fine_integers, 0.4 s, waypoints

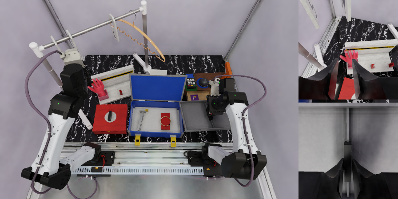R 201 -312 168, 35 4 -94, 8 -100 -1, 13. L 294 315 381, 92 30 -25, 30 -95 -3, 24. Camera -171 12 947, 50 0 -86, 0 -100 0
20144,-31219,16761,-30623,-1175,-5556,1332,29418,31520,38088,-23091,-3247,-17781,2411

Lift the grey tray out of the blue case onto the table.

20671,-35051,14483,-30231,-1390,-6871,0,29425,31520,38087,-23088,-3249,-17784,2420
